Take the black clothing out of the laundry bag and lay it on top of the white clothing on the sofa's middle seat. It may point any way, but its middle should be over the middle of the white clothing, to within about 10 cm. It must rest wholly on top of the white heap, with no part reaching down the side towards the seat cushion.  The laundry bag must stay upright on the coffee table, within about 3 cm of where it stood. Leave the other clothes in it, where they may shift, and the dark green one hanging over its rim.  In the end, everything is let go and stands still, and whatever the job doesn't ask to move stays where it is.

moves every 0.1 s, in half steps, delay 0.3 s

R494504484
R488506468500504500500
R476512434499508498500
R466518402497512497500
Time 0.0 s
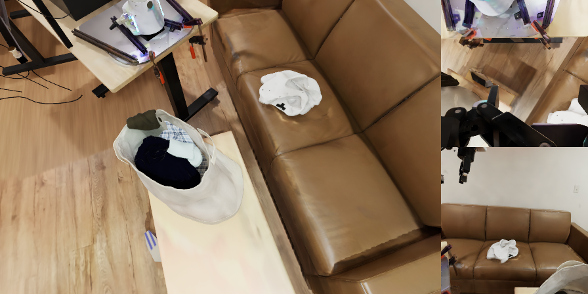C564 R481602492471596505567516573088e389529531

R454524366495518495500
R443528347495522495500
R438532333496528493495
R435534330494530492495
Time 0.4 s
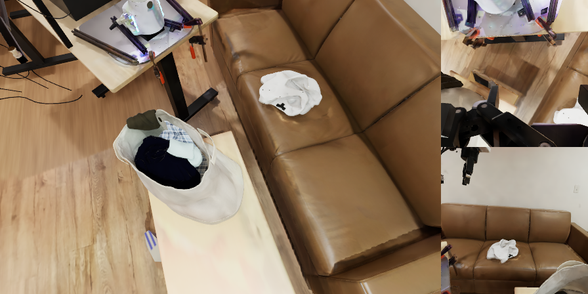C564 R477604482472596507572516568088e390529530

R435534328494534492491
R437534329493536494494
R437534329493538494491
R440534327493538494495
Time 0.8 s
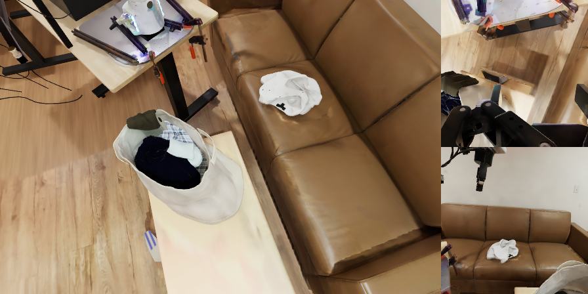C564 R468609457478597508583514554081e393528529

R440532325495540495491
R441528321495542495495
R442528318495542495491
R443530316495544495495
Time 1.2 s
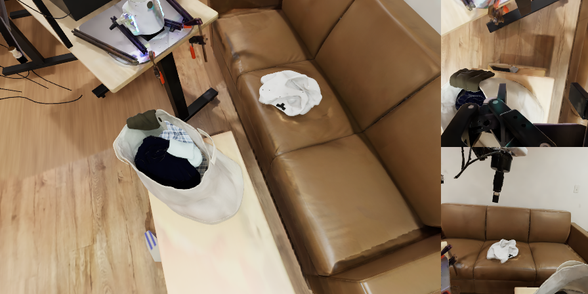C564 R457615429487599509594510532068e400525520

R445538316495544497489
R446546319495544497494
R449558321495544497490
R453568324497544495495
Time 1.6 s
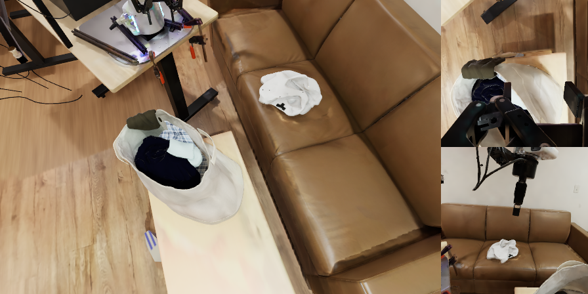C564 R448620407493599508599506514061e407523508

R455582331498540493490
R457592334498538493495
R460608345498534493491
R462620354497530495495
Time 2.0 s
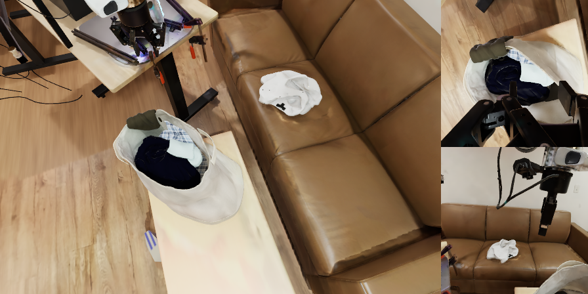C564 R438631381498600506600503491047e414526488

R468636370499520496500
R471646383501512498500
R479640406
R485630424
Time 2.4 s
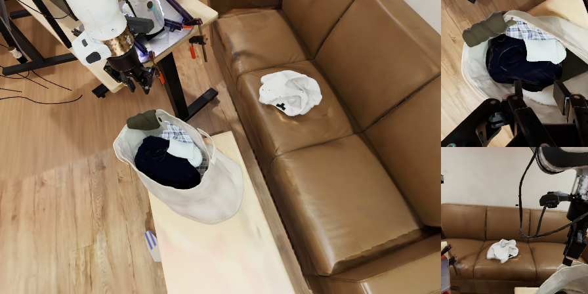C564 R432650363501600505597501476040e420534469

R492602442
R498576454
R501540465
R503514472
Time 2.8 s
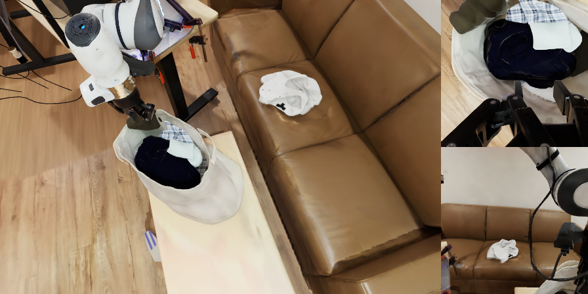C564 R429668355499600506597502474040e423542456

R504498478
R505492481497498495500
R504494485
R504496486
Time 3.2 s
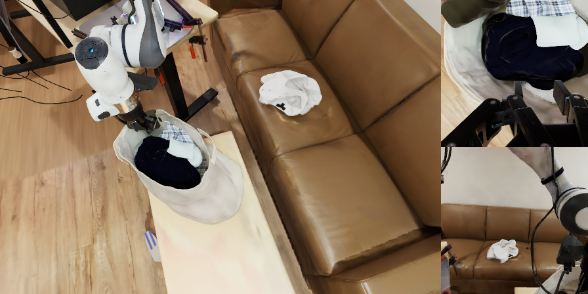C564 R429674353499600506597503474040e425547451

R503498488
R502500492
R501502496
hold
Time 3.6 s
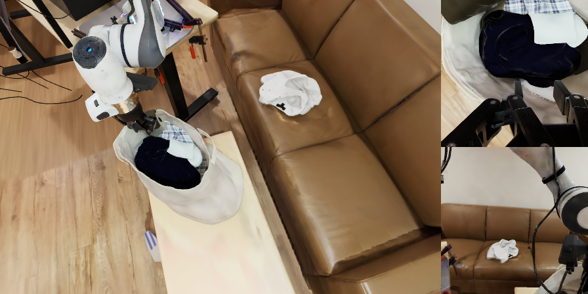C564 R429673351501600505597501475040e424547451

hold
hold
hold
hold
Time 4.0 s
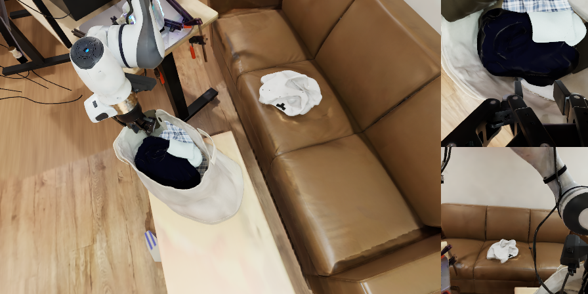C564 R429673351501600505597500475040e424547451

hold
R498516501
R496532501
R491568502
R487596501
R485624502
R483638502
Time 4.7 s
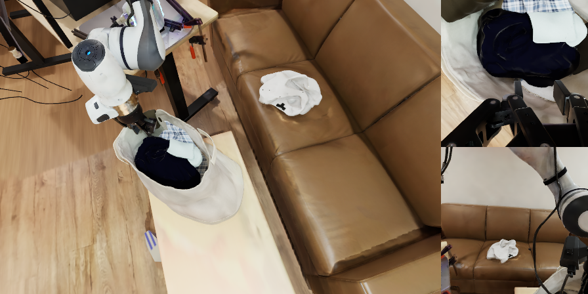C564 R429677351501600505597500475040e424549449

R485644500500502500500
R487642495
R492640492
R493638488
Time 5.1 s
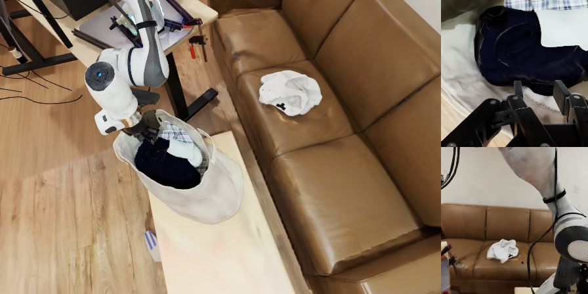C564 R427696352501600505597500475040e425558442

R497624487
R498610485
R500582485
R502558484
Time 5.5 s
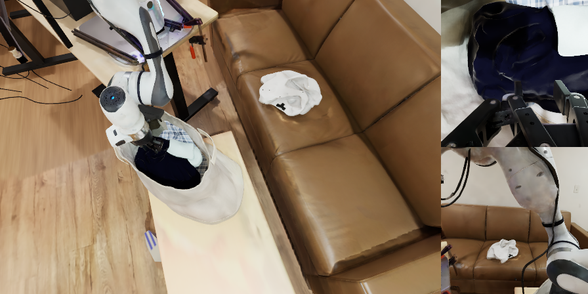C564 R425717353501600506597501474040e425570435

R502540486
R502530486
R501518488
R501512490
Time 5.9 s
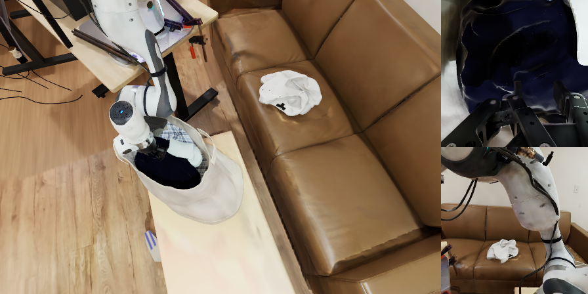C564 R425729353501600506596501474040e425579431

R502508492498498499460
R502508494498498499460
R501508496498498499463
R502510501500498500473
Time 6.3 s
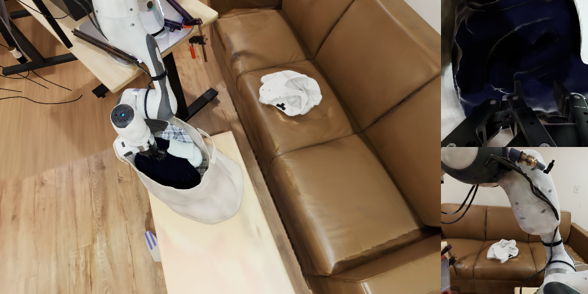C564 R425730352501600506596500474037e425581430

R503512503500498500481
R501512502500498500490
R501510502500500500490
R501510502500500500490
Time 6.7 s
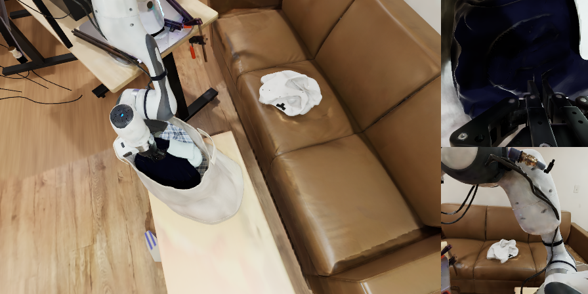C564 R425730351501600505597500474010e425581430

R501510502
R501510502
R501510502
R501510502
R501510502
R501510502
R501510502
R501510502
R501510502
R501510502
R501510502
R501510502
R501510502
R501510502
R501510502
R501510502
R501510502
R501492502
R504474501
R508452500
R512430501
R518410501
R523394506
R530372512
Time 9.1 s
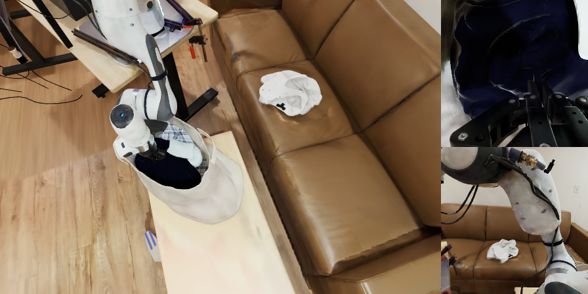C564 R425729350502600504597500475010e425580431

R534358519
R538330522505504503491
R539308527505504505491
R532288529507506506491
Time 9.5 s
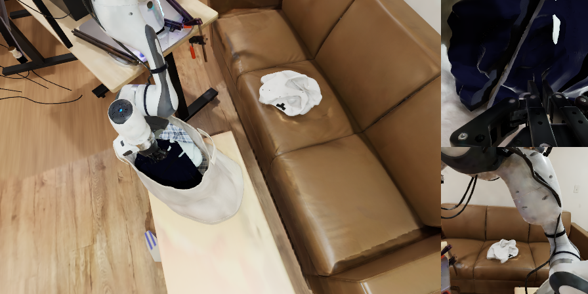C564 R432715346504600503597497477010e426572434

R522278535506506508491
R505274536506506508491
R492274539506506510491
R481278542504506509491
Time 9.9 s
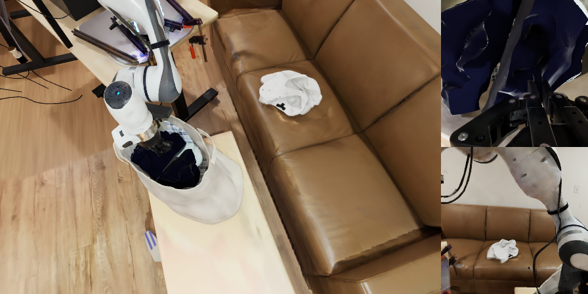C564 R440690344505600503597496477010e427559442

R479282542504506509491
R479284542504508507491
R477286540504508507491
R484286539504508509491
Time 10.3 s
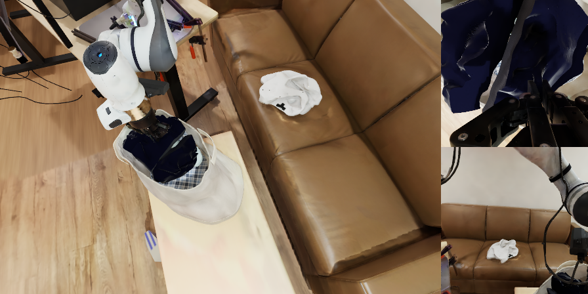C564 R441664344505600503597496478010e426548450

R489288541504508509491
R517304560503508511491
R539318579503508511491
R572358606503508511491
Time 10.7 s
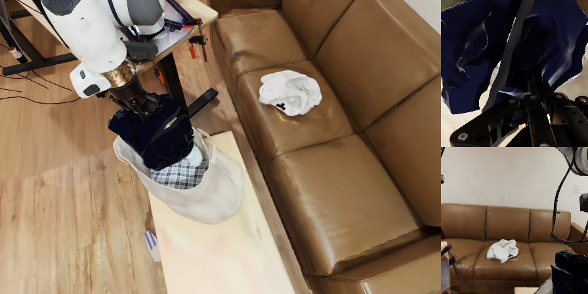C564 R442635347506600504597495478010e423539460

R594392624503508511491
R606432639502506509491
R608462650502504509491
R604484657502500509491
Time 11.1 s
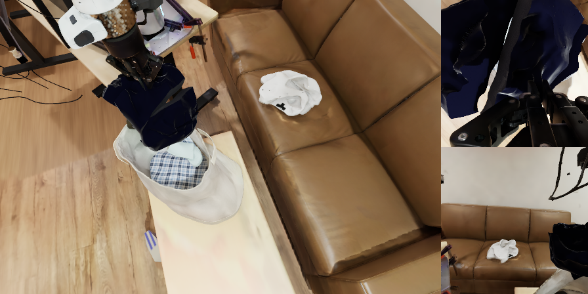C564 R454613356505600504597496478010e423533469

R598494656500498508491
R597502651496496507491
R595508645494494507491
R594518640492492506491
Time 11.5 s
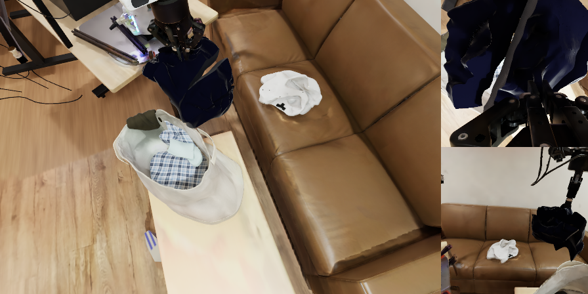C564 R480611377505600507598496483010e425529480

R593526636493492504491
R592534631491490504491
R591540627491490504491
R591546625491488502491
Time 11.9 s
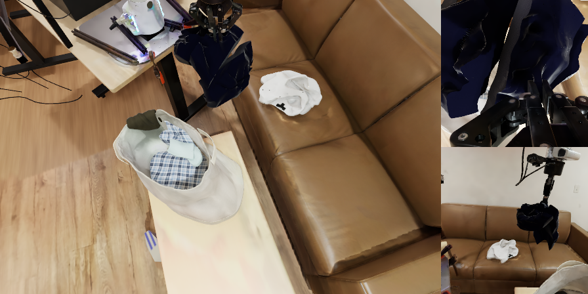C564 R498615395505600508599496490010e426527485

R590548621491488502491
R593550617491488502491
R596554614493488502491
R600556609493488502491
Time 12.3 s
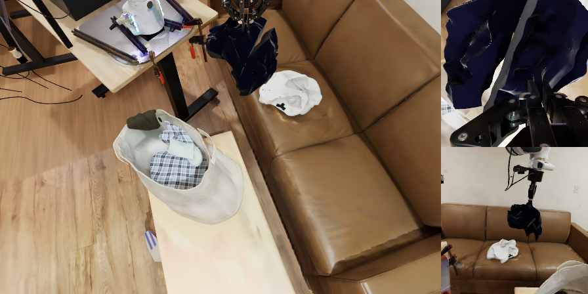C564 R520625416506600507600494502010e430528489

R603558605491488502491
R606558602491488502491
R610556601491488502491
R615552598491488502491
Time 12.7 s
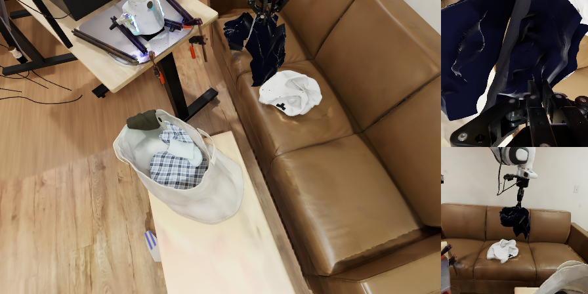C564 R536633433507600507599493511010e436529489

R620550595491488502491
R623550592491490502491
R627552591491492502491
R628562589491494502491
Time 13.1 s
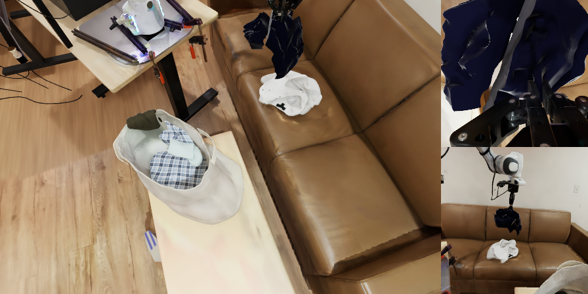C564 R557645454507599508597491522010e448535487

R626572587491494502491
R617590574491498502491
R609606564491502502491
R590608544489504501491
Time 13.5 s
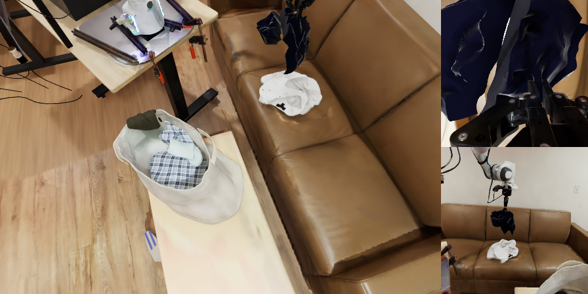C564 R573655469507599508596491528010e460544486

R573604527489506501491
R553580510489506501491
R540556498489506501491
R528520489487504501491
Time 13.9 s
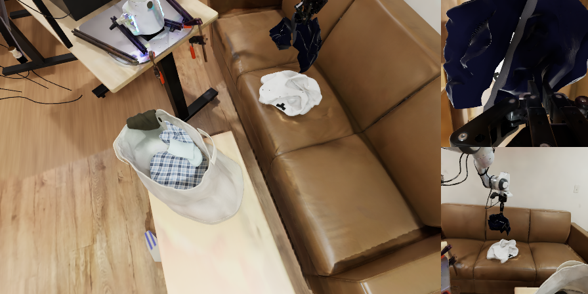C564 R586674481506599509595491530010e473557486

R518494486488504499491
R512478485488504499491
R507474487487504501491
R503476488487504501491
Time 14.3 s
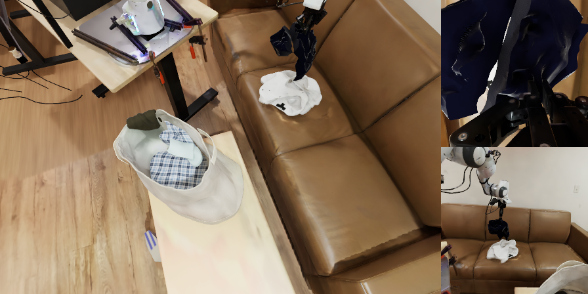C564 R590684482506599510595491529010e478566486

R501478488487504501491
R498480491489504501491
R495482495493502502491
R491486496
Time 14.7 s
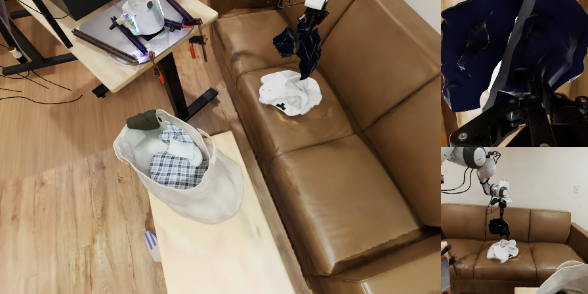C564 R591683481507599507595491529010e479566486

R488490497
R488496497
R488500499
R491502502
